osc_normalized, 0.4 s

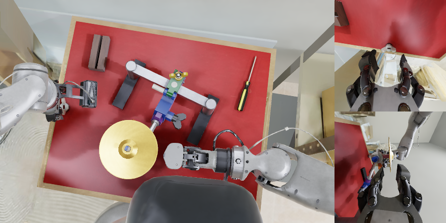R 247 35 214, -6 100 -1, 0 1 100, 35. L 357 346 67, 5 -2 -100, -99 -13 -4, 60. Camera 179 26 1255, 16 2 -99, 13 -99 0

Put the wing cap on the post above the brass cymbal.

[0.000, 0.000, 0.000, 0.000, 0.000, 0.000, 0.40, 0.022, 0.018, -0.058, 0.034, 0.060, 0.046, 0.01]
